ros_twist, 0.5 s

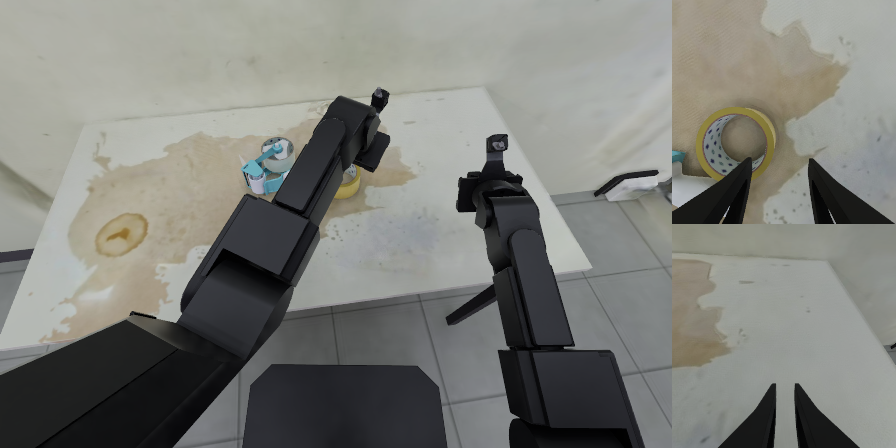R 602 -249 124, 85 -9 -53, -3 -99 13, 13. L 651 -28 122, 35 -19 -92, -49 -87 0, 43. Base. Camera 218 26 604, 50 1 -87, 1 -100 0

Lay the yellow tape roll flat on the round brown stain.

right_twist: {linear: {x: 0.000, y: 0.000, z: 0.000}, angular: {x: 0.00, y: 0.00, z: 0.00}}
right_gripper: {position: 0.014}
left_twist: {linear: {x: 0.036, y: -0.002, z: -0.092}, angular: {x: -0.05, y: -0.04, z: 0.00}}
left_gripper: {position: 0.043}
cmd_vel: {linear: {x: 0.000, y: 0.000}, angular: {z: 0.000}}
